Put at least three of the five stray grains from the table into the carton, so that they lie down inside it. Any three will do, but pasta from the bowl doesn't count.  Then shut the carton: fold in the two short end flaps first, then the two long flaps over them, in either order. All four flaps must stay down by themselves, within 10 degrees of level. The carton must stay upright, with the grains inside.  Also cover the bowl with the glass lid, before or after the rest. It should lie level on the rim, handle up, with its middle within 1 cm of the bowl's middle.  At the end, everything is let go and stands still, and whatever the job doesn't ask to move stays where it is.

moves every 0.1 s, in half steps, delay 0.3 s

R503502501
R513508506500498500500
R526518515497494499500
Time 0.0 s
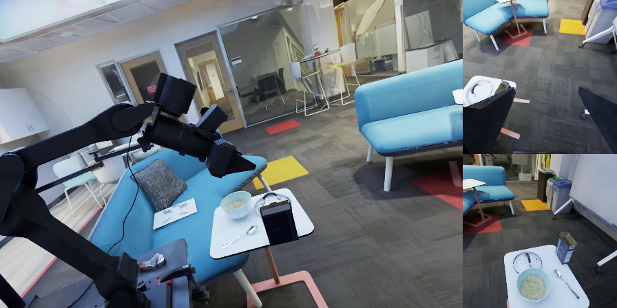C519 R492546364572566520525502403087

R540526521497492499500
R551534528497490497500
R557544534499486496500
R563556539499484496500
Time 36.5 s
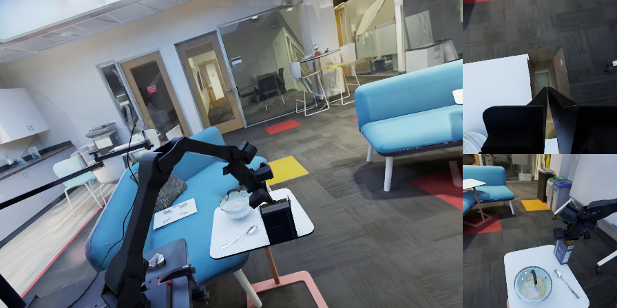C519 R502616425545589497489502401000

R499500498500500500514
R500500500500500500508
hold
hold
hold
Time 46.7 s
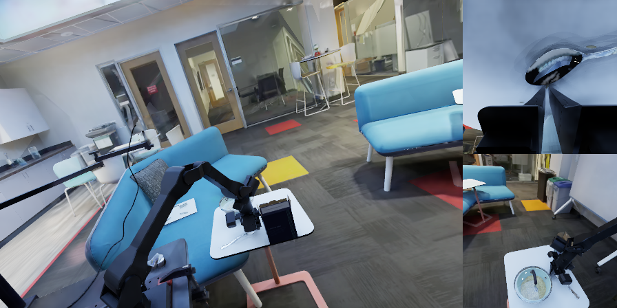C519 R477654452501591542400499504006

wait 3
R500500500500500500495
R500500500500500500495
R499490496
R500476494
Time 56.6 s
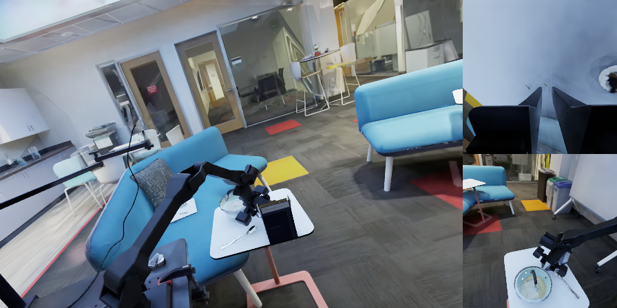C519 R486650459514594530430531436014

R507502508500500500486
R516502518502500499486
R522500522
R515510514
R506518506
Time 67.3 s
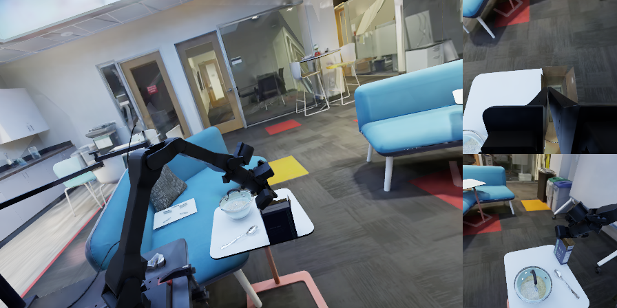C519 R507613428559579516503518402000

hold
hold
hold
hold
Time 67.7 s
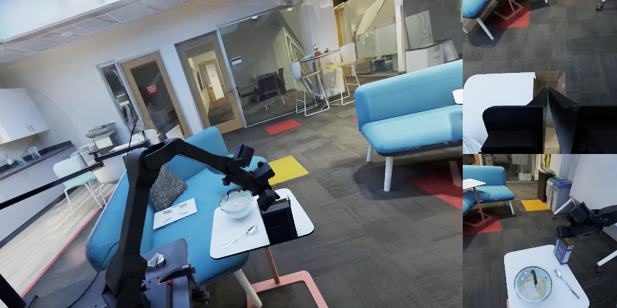C519 R508612425563577514506513401000

hold
R500500500500500500514
R500502500498500501514
R500502500498500501510
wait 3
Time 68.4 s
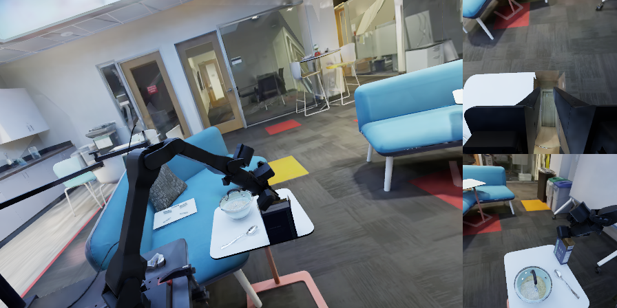C519 R508612425563577514506513401018

hold
hold
hold
hold
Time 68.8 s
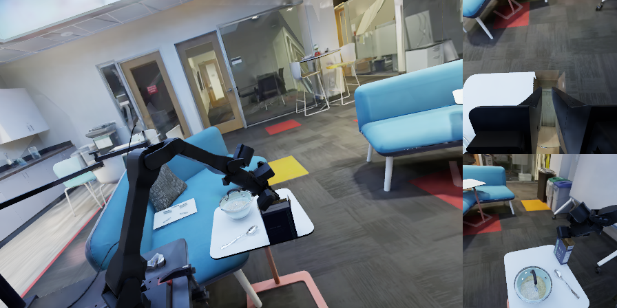C519 R508612425562577514506513401013

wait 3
R494498502501498504500
R477498501497494511500
R456496501496490520500
R435494502494488527500
R423490497491488530500
R418488493490488533500
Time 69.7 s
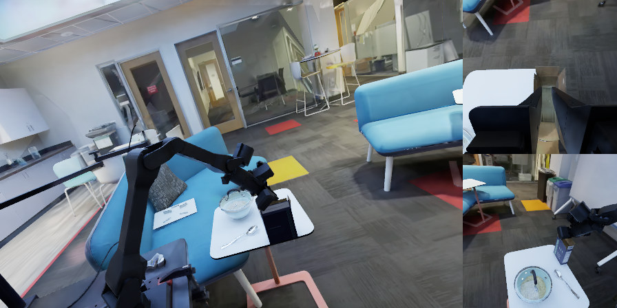C519 R505612425558580514508512401013

R421486490491488532500
R434486490493492525500
R458490493495496516500
R482494497498498507500
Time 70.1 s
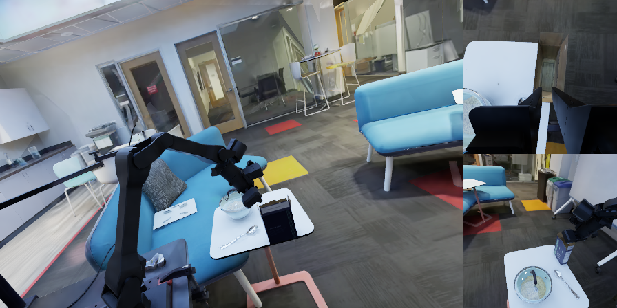C519 R490610424539591513514508401013

hold
hold
hold
hold
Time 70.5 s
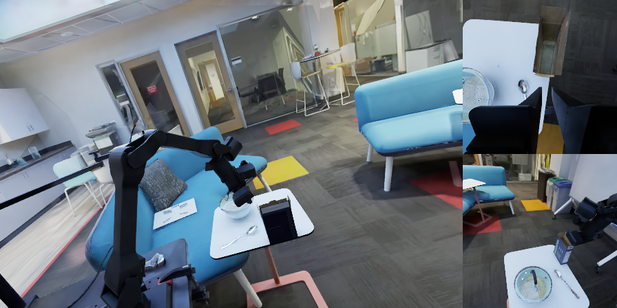C519 R483607423529595511515507401013

R501520504496508508500
R497554511490524522500
R497562511489530525500
R497536505494516513500
R500508500
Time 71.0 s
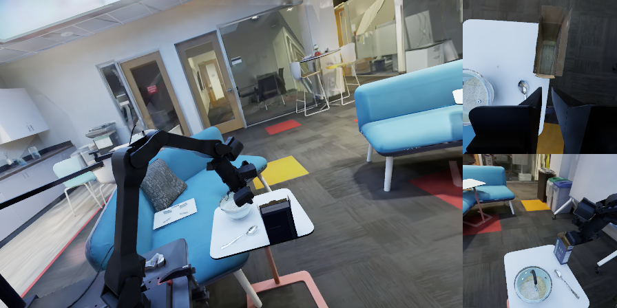C519 R484610423526596509511506401013

hold
hold
hold
R511502501498500501495
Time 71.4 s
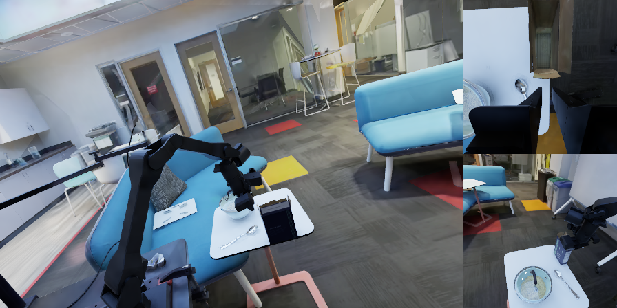C519 R483616424519598502500502400013

R523502501500500500495
R525504500500500500495
R525504498500502500496
R526504502
R528504503
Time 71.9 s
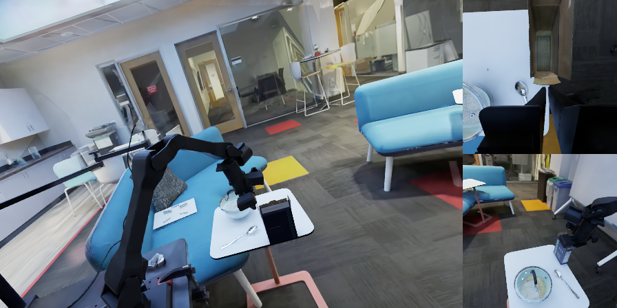C519 R486616424519598502500502400004

R525504498
R521510500
R519518500500500500506
R513514500
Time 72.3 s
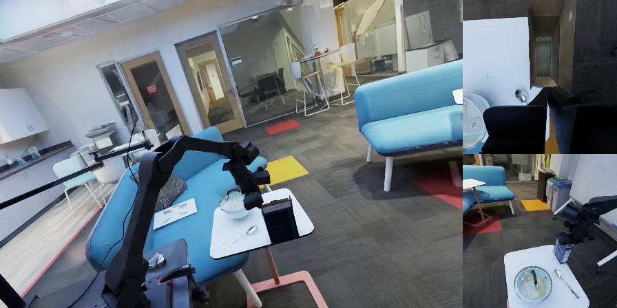C519 R491617424519598502499502400000

R507516502
R505520503
R507506502
R510488499
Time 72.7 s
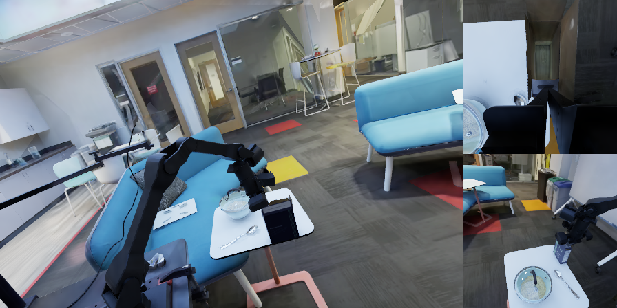C519 R494620424519598502499502400000

R516474499
R517474501
R519480500499498498500
R523484501501500496500
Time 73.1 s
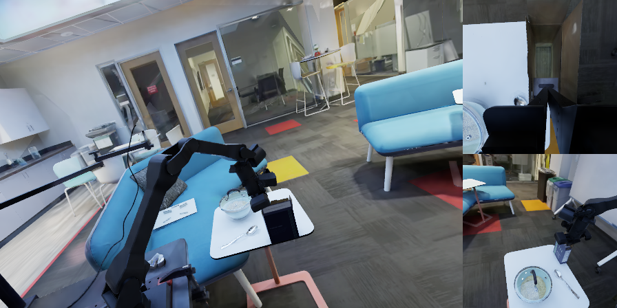C519 R496620425519598502500502400000

R525486500501500496500
R527484500501500496500
R527484500499500496500
R527484500498500494500
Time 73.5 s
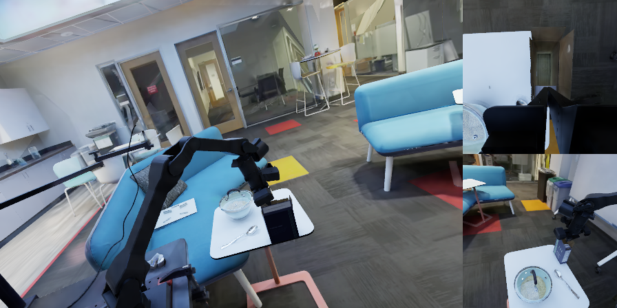C519 R500616425521598502500502400000

R523486501
R523490501501500496500
R527492500501500496500
R529494499500500494500
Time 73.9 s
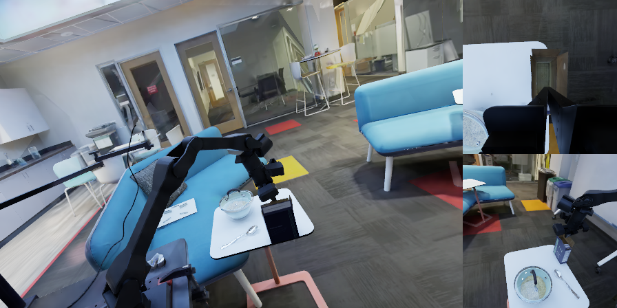C519 R505614425523597502500502400000

R532492500500500494500
R530492501500500494500
R530492501500500494500
R521496500
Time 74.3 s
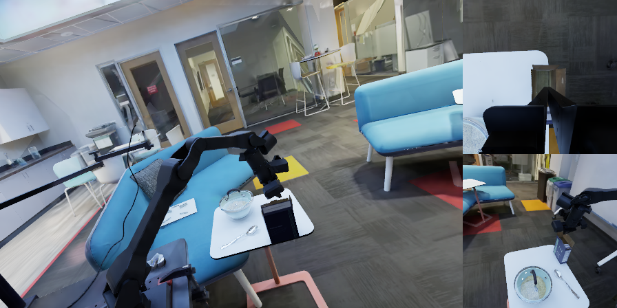C519 R511612425527596502500502400000

R521500501500500494500
R525504500499500492500
R530506501501500491500
R530506501501500491500
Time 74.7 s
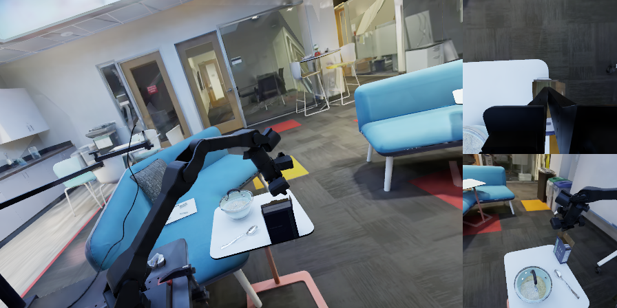C519 R515611425530595502500502400000

R513512502500500500500
R498520501500500506500
R485522500499500511500
R481520500499500511500
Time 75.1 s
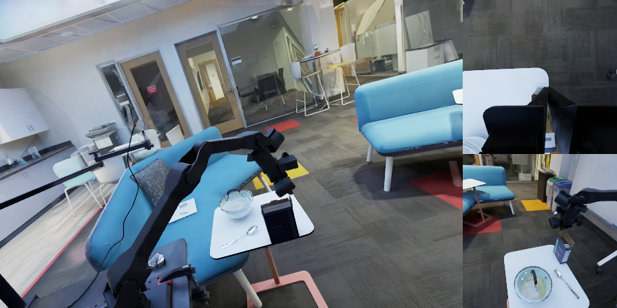C519 R520612425535594503500503400000

R479518500499500511500
R477522499500500513500
R474526498500500513500
R472528498498498513500
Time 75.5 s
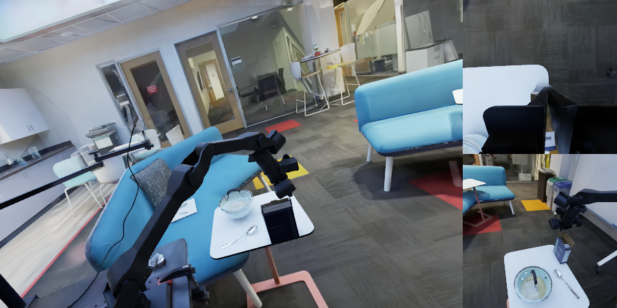C519 R519614425531595502500502400000

R477520499497498511500
R481512500499500509500
R487520500
R492526501
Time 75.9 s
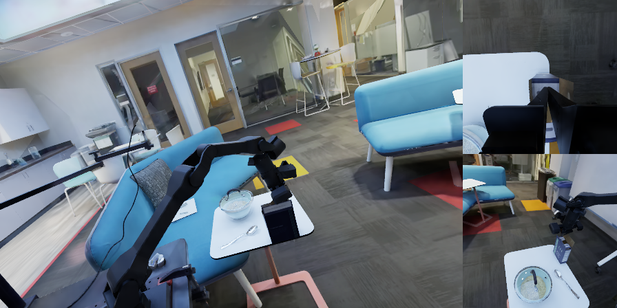C519 R514619425522597502501502400000

R491508499
R484486501501500504500
R483474499
R483472499
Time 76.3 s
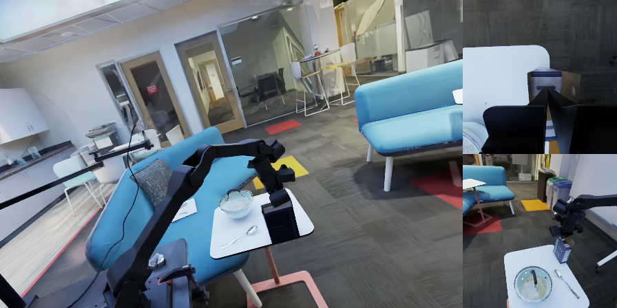C519 R511622425519598501501501400000

R485480499
R486488502501500502500
R487492506
R487492506
